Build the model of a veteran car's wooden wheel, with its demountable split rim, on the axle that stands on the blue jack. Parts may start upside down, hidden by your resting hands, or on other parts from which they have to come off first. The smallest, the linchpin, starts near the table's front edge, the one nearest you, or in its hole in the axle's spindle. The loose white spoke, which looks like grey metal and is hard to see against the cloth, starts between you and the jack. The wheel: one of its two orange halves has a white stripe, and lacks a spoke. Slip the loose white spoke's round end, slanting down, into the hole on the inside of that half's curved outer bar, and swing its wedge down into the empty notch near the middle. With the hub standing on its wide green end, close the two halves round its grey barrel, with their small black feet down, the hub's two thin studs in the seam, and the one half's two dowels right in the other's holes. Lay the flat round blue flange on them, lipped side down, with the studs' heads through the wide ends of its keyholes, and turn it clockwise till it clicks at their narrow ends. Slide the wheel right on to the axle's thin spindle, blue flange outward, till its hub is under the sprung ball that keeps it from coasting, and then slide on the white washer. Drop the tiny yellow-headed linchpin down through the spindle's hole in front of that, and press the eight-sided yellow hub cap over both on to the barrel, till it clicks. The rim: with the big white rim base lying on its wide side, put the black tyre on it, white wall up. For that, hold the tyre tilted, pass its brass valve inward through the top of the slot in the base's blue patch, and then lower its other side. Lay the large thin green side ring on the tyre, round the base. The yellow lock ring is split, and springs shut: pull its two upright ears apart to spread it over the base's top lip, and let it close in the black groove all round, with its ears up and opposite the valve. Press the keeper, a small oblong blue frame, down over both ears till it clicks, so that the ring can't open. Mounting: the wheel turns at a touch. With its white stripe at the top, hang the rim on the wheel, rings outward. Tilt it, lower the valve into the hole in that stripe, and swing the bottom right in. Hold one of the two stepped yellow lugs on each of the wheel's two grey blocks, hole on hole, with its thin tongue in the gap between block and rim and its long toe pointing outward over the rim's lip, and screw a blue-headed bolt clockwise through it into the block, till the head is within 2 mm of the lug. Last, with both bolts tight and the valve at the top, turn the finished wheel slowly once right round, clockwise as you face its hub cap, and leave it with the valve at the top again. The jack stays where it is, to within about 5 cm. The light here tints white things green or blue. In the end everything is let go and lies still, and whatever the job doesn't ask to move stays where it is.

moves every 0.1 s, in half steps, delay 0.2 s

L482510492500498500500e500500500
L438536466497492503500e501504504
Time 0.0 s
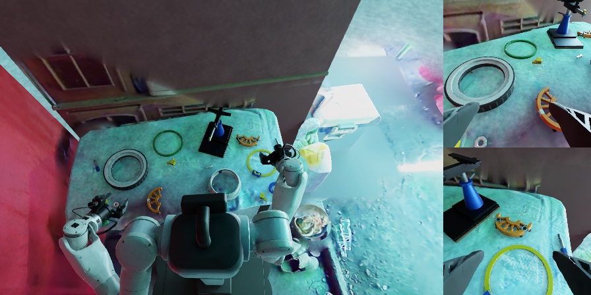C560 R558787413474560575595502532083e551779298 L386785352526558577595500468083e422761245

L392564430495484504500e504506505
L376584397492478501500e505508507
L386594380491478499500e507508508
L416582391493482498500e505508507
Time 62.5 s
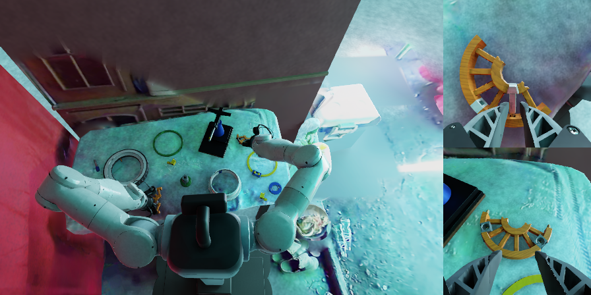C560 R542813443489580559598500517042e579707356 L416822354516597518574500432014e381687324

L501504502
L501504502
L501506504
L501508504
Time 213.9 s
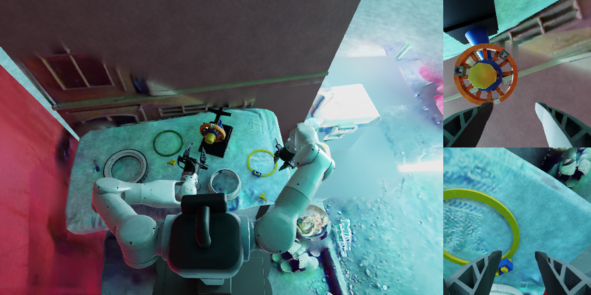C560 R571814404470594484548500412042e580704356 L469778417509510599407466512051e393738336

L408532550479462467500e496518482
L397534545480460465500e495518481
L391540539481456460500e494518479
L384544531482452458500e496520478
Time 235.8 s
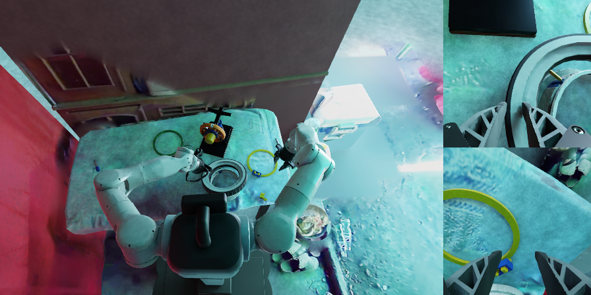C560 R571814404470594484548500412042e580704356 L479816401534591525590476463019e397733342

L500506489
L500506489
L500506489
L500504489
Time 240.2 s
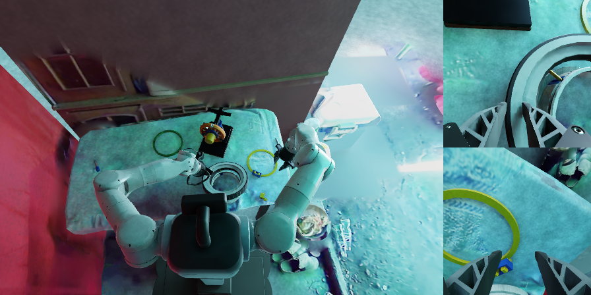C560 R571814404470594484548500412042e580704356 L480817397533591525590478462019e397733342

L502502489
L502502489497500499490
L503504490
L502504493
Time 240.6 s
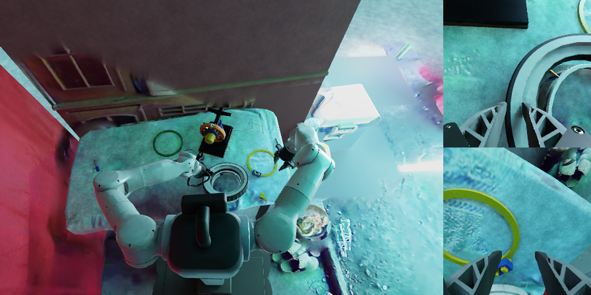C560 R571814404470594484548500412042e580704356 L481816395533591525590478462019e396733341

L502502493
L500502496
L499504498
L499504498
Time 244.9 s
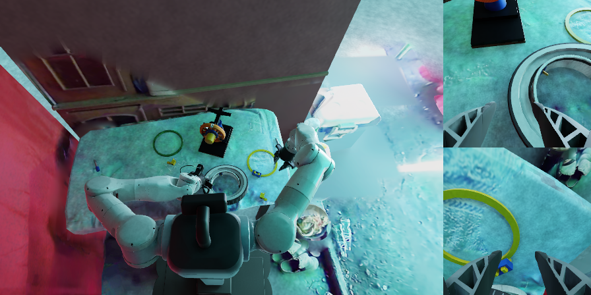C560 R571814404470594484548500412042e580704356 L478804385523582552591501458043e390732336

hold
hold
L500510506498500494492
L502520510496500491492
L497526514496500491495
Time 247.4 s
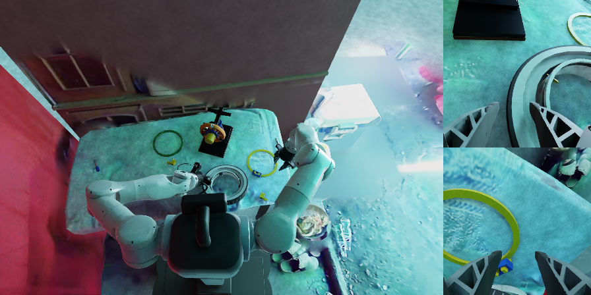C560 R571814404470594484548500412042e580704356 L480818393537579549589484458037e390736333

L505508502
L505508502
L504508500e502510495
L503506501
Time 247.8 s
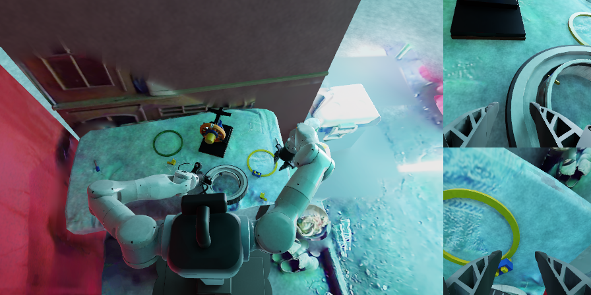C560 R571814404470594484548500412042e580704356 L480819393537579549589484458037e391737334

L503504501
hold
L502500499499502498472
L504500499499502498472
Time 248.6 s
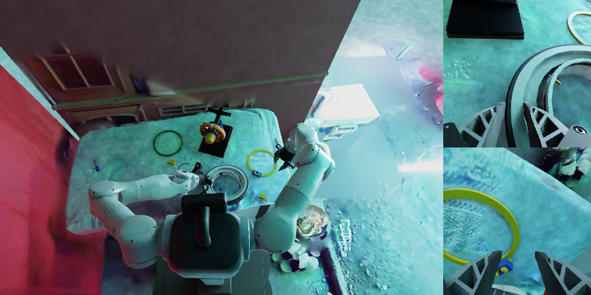C560 R571814404470594484548500412042e580704356 L481820394538579548589483458021e391738333

hold
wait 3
L498498501496498500490
L498496501493498498490
L499494503495500498490
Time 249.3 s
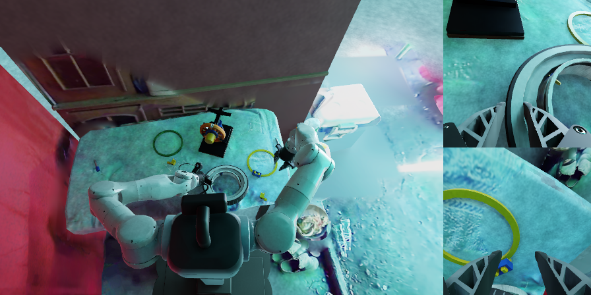C560 R571814404470594484548500412042e580704356 L481820393538579548589482458021e391738333

L499492503492498497490
L497490503490498495490
L500492504494498496490
L498492505495498498490
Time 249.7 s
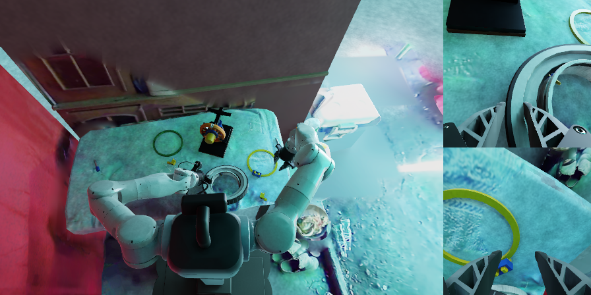C560 R571814404470594484548500412042e580704356 L481819393539581544589479460021e391737334

L499490503492498497490
L500490506494498496490
L500494504
L501496502
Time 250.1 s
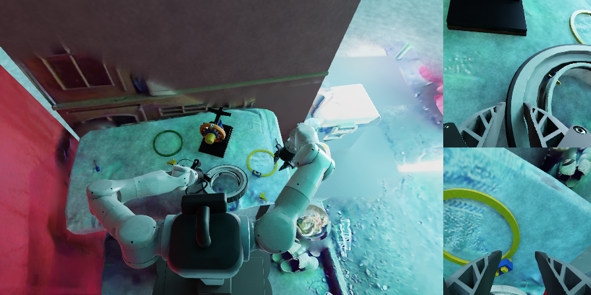C560 R571814404470594484548500412042e580704356 L480818393540582541589476461021e390736334

L503496501
L503496501
L503496501
L503496501
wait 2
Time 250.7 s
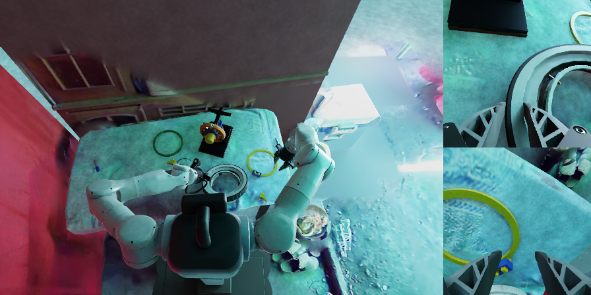C560 R571814404470594484548500412042e580704356 L480818394540582540589475462021e390736334

hold
L499498498505500502490
L499496496512500504490
L499498492515500505490
L500502489513500506490
L501500491513500506490
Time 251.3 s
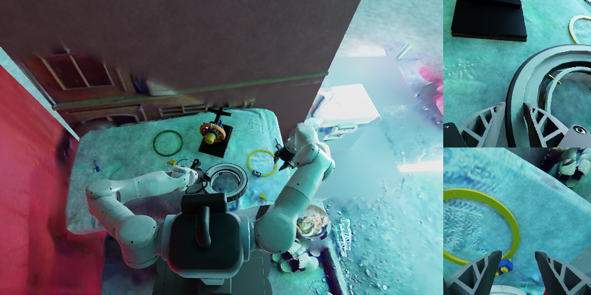C560 R571814404470594484548500412042e580704356 L480817394539580545590479461021e390736333

L502500493513500506490
L503500492513500506490
L503500492513502506490
L503502492514502503490
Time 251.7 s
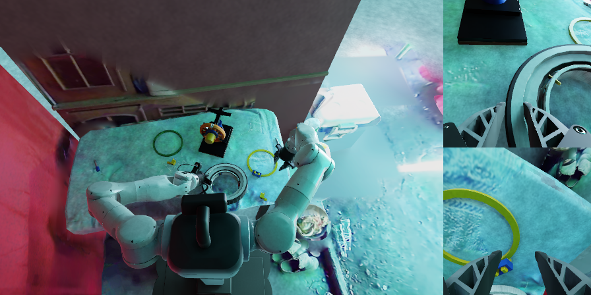C560 R571814404470594484548500412042e580704356 L480816394535577553590487459021e390737333

L503502492514500503490
L503504490513500506490
L503504492513500506490
L502508495512500504490
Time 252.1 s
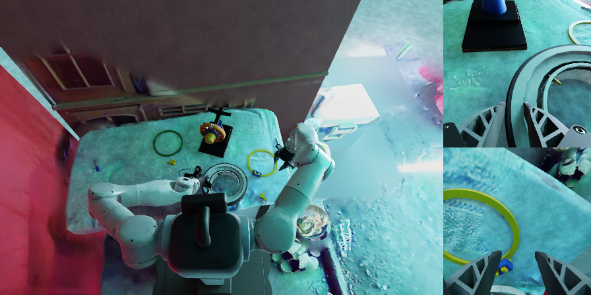C560 R571814404470594484548500412042e580704356 L480816393533572561591495458021e390739332

L502510495512500504490
L502508495508500503490
L502510495
L501508497
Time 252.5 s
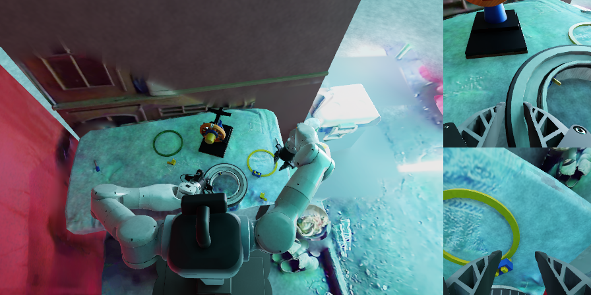C560 R571814404470594484548500412042e580704356 L480817392530567567591501458021e392741332

L500510496
L501508497
L501510497
L501510497e502512493
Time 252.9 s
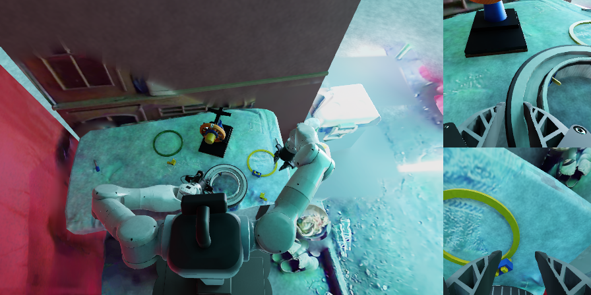C560 R571814404470594484548500412042e580704356 L480818392530567568591502458021e392742332

L501510497e502512493
L501508497
L499506498
L499504498
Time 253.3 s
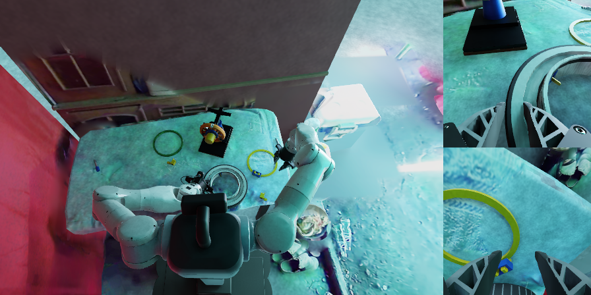C560 R571814404470594484548500412042e580704356 L480819392530567568591502458021e392743331

L499504498
L499504498
L499504498
hold
L501502497500500500514
L501502497500500500508
L500500500500500500505
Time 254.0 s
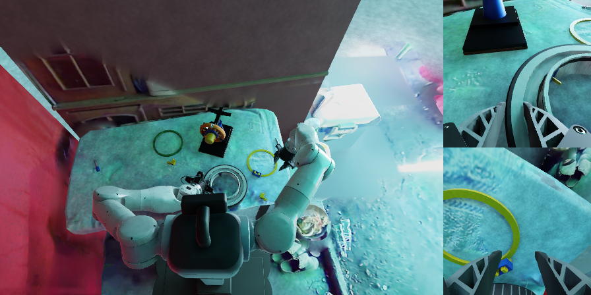C560 R571814404470594484548500412042e580704356 L480820392530567568591502458022e393744331

hold
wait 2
L495492493
L492482484
L487470471
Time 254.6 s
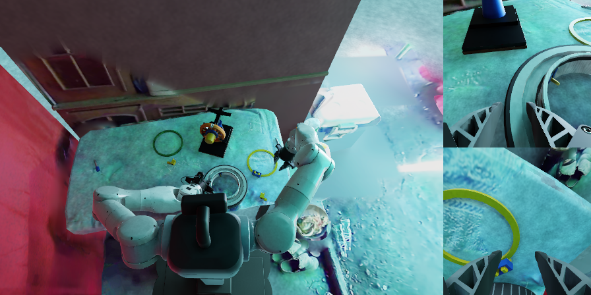C560 R571814404470594484548500412042e580704356 L480820392530567568591502458029e393744331

L485460461
L484460459500502500516
L488462462500502500516
L492478479500500500509
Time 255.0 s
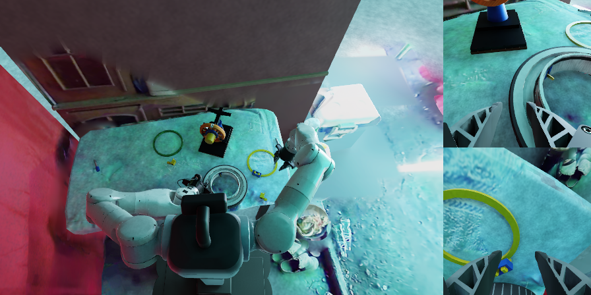C560 R571814404470594484548500412042e580704356 L477814386530567568591502458032e388741328

L500492494
hold
hold
L498468501
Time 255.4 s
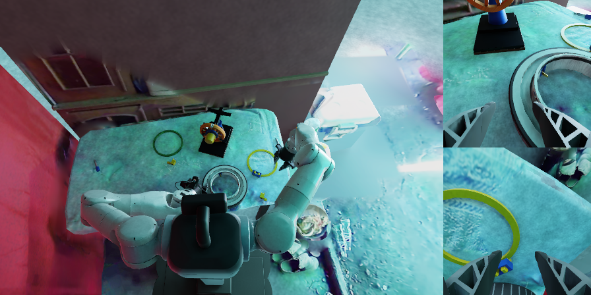C560 R571814404470594484548500412042e580704356 L476810382530567568591502458044e385738325

L500438500
L504424500500500500496
L504426499
L503454501
L503484501e495502491
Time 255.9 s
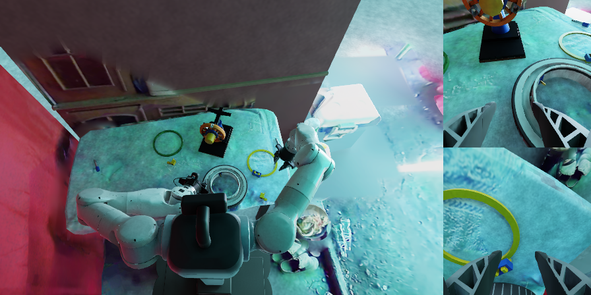C560 R571814404470594484548500412042e580704356 L476799382529568567591502458042e383735325

Le497506493
hold
hold
L500506504e499498498
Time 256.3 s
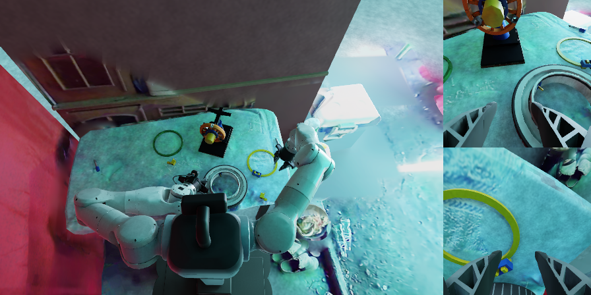C560 R571814404470594484548500412042e580704356 L476795382530568568591502458041e383734325

L499518513499504503500e501498504
L495534527496508506500e507496512
L490548542493510511500e513494523
L482560554490508514500e518492530
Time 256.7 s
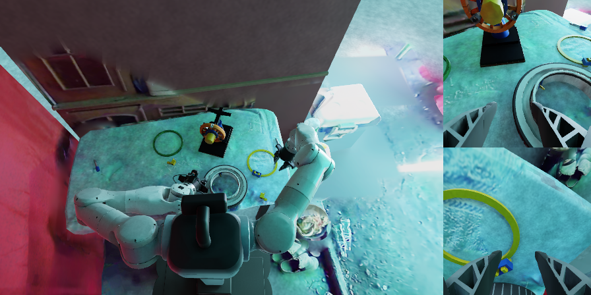C560 R571814404470594484548500412042e580704356 L476797384530569566590503456041e383734326

L473566564487508516500e520490535
L461568572485508516500e522486536
L449564581483506517500e526482539
L439556583480504516500e528480541
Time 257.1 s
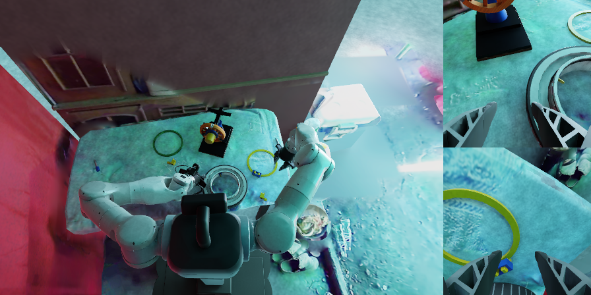C560 R571814404470594484548500412042e580704356 L472810394528577558586507449041e387732332

L433542588482500513500e528476541
L426528586481496512500e530474540
L423510585482492509500e531470537
L424494582483490506500e531470535
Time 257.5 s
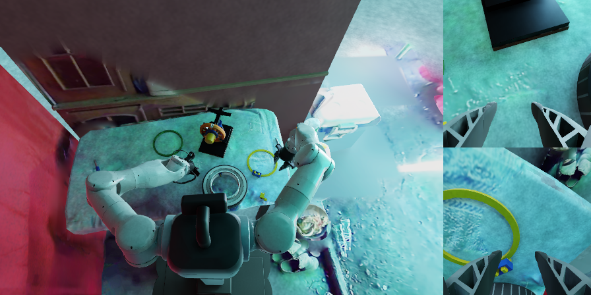C560 R571814404470594484548500412042e580704356 L460821410522587544583508445041e392727340

L433480577484488504500e529470532
L439470570488488502500e527472526
L448464560491488499500e523474521
L460466547493488498500e519478516
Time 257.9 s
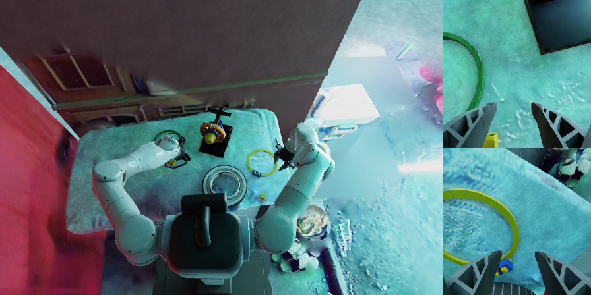C560 R571814404470594484548500412042e580704356 L446819426516593534586504449041e398721347

L472470534497492497500e513484512
L486482520e507490506
L494494507e505496502
hold
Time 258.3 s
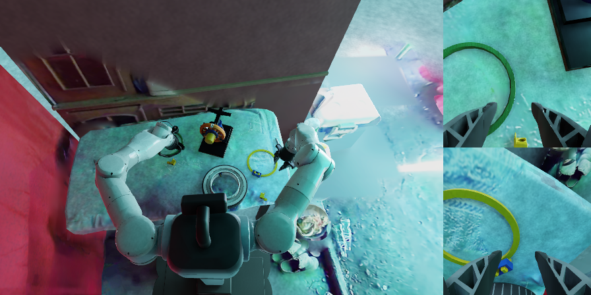C560 R571814404470594484548500412042e580704356 L439813434516594531589500455041e401717350

L504500499
L504500500
L504500500
hold
hold
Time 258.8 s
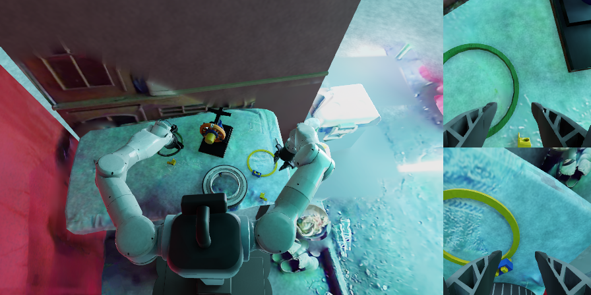C560 R571814404470594484548500412042e580704356 L438812435515594531589500455041e402717350

hold
L503512503498498501482
L505522507498498501482
L505528507498500501490
L501526508
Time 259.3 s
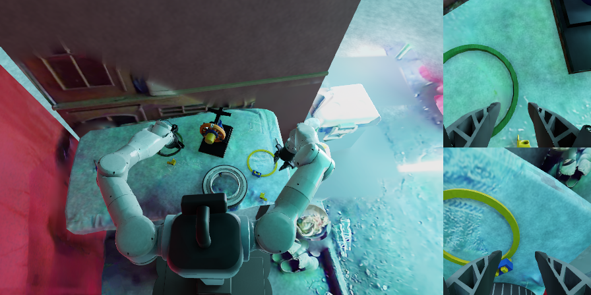C560 R571814404470594484548500412042e580704356 L439813435515594531590500456033e403717351

L500522506
L500520506
L500518506
L500514504
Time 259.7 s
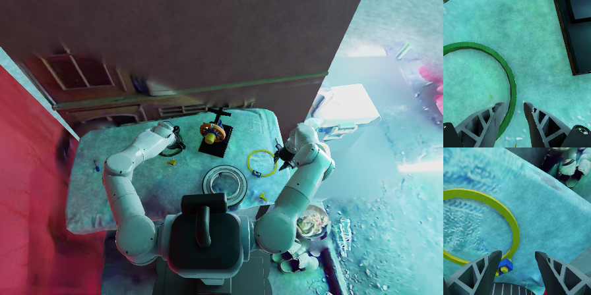C560 R571814404470594484548500412042e580704356 L440818437515594530590500456023e407720353

L499512503
L500514504e513498506
L501514504e514498508
L498508505
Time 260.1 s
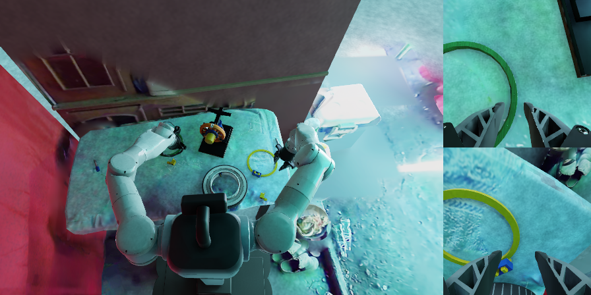C560 R571814404470594484548500412042e580704356 L440821438515594530590499456023e409722353

L500508504
L501512504
L501512502
L499508503
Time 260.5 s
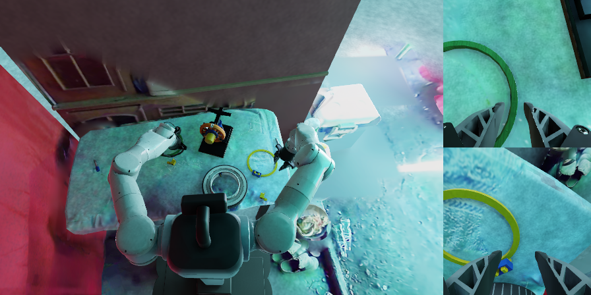C560 R571814404470594484548500412042e580704356 L441823439515594530590500456023e411722354

L499508503
L501510502
L498510501
L498508501
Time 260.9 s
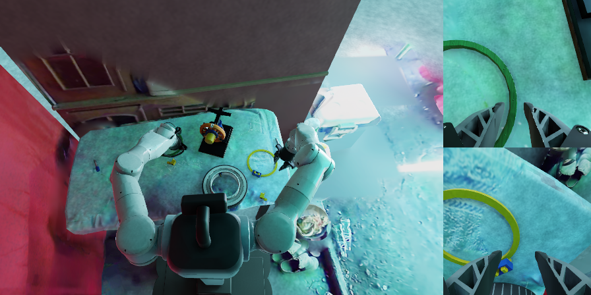C560 R571814404470594484548500412042e580704356 L441824439515594530590500456023e413723355

L501508502
L501510502
L501510502
L499510503
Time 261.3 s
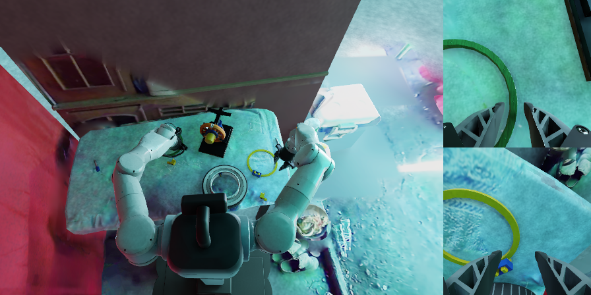C560 R571814404470594484548500412042e580704356 L441826440515594530590500456023e414724355

L501510502
L498506501
hold
L498502501500500500477
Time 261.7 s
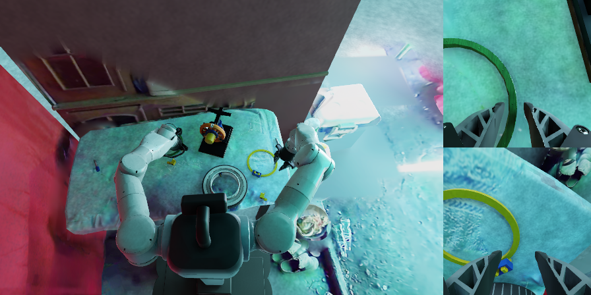C560 R571814404470594484548500412042e580704356 L441827440515594530590500456023e416726355

L500502500500500500477
L499502498501500502490
L497504497
hold
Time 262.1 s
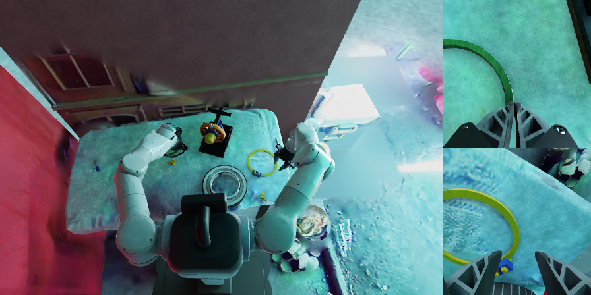C560 R571814404470594484548500412042e580704356 L441827440515594530590500456000e416726355

hold
hold
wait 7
L497496497499500498514
L494488496499500498509
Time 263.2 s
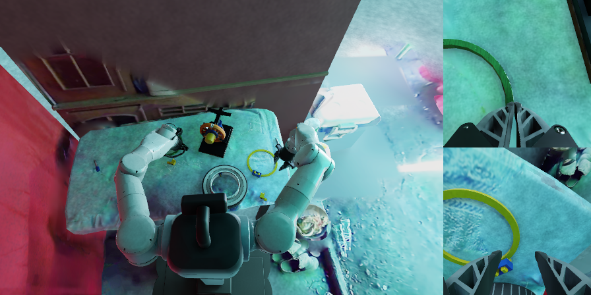C560 R571814404470594484548500412042e580704356 L441827440515594531590500456000e416726355

L490486497500500500522
L489486500500500500516
L494492500500498500510
L496496501
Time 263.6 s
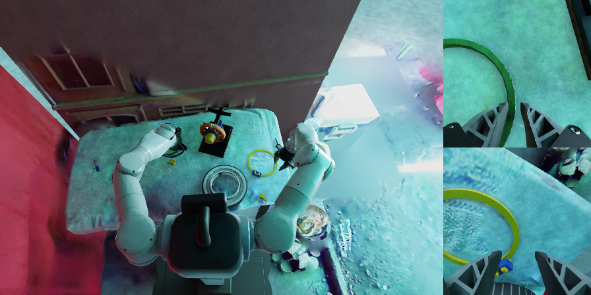C560 R571814404470594484548500412042e580704356 L440825439515594530589500455020e414724355

hold
hold
L499500503
L499504503
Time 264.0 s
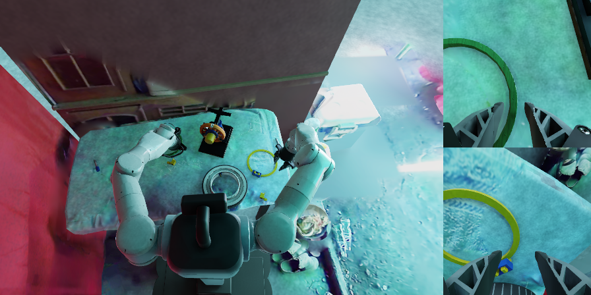C560 R571814404470594484548500412042e580704356 L440825439515594530590500456025e413724355

L501506502
L504510500
L503506501
L503506501
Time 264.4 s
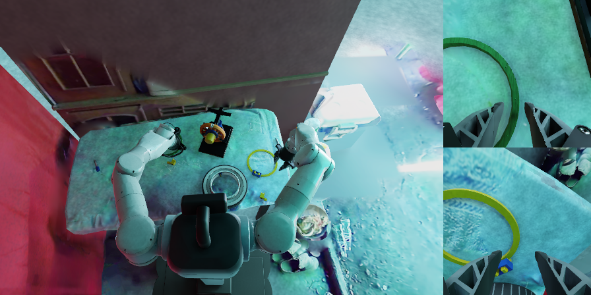C560 R571814404470594484548500412042e580704356 L439825440515594530590500457025e413724355

L503508503
L503510503
L501510502
L501508502
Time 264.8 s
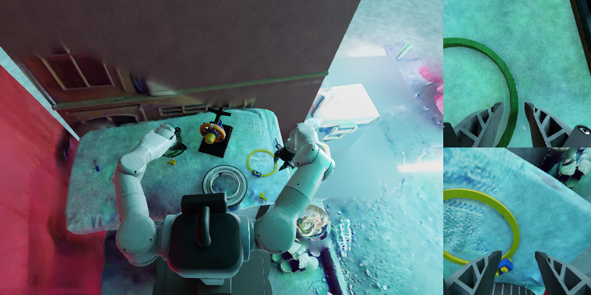C560 R571814404470594484548500412042e580704356 L440827440515594530590500457025e415725355

L502504499
hold
L500502500500502500474
L499502503500502500474
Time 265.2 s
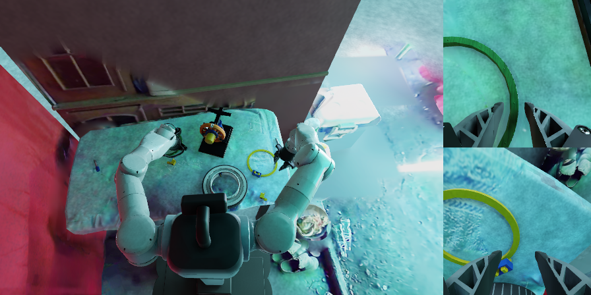C560 R571814404470594484548500412042e580704356 L440828440515594530590500456025e416726355

L499500503502500499488
L502502499500500500493
L499502498500500500493
L500500500500500500493
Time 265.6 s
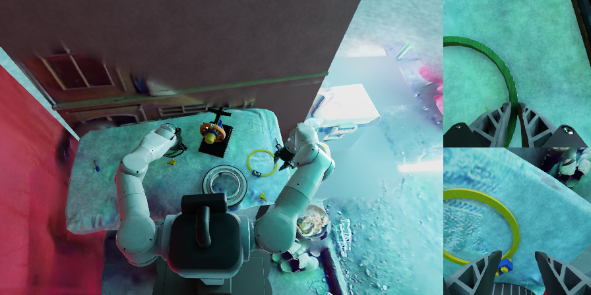C560 R571814404470594484548500412042e580704356 L440828441515594531590500456008e416726355

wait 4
L500472500
L500444500
L507434495502514499493
L518444485502530499493
L517464478500524500493
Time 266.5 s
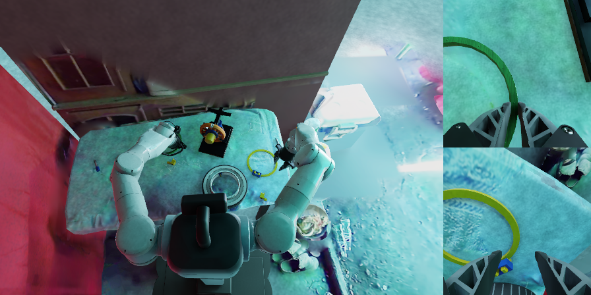C560 R571814404470594484548500412042e580704356 L440821440516594530589500454008e412722355

L516476481500514500492
L516486479500514500493
L514484482500512500493
L514484482500512500493
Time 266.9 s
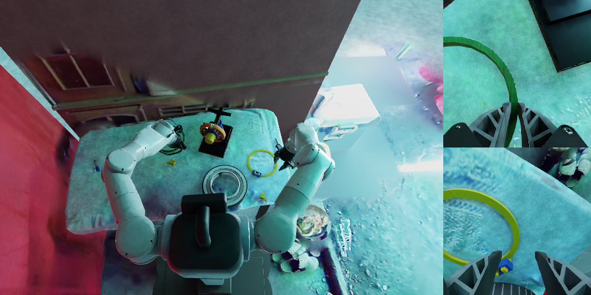C560 R571814404470594484548500412042e580704356 L444814436520594527581499441008e408715354

L514484482500512500493
L514486482502510499493
L516488481503510501493
L516490479501510502492e495480498
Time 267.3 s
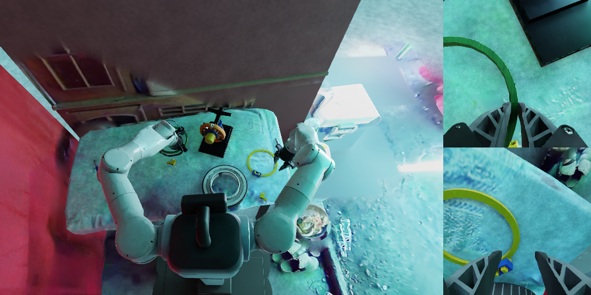C560 R571814404470594484548500412042e580704356 L447812432522594525576499435008e406712353

L516490481500510500493
L516488481502508499493
L516490479502508499493
L516490481500510500493
